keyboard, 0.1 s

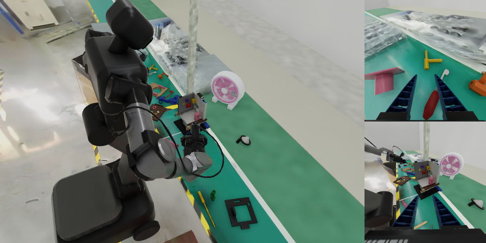R 69 884 761, -2 33 94, 100 -3 4, 37. L -268 1047 1549, 30 50 81, 94 2 -35, 45. Camera 1081, 1 73 69, 100 -1 0

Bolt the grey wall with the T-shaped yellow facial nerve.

R> r1 w1 L> s1
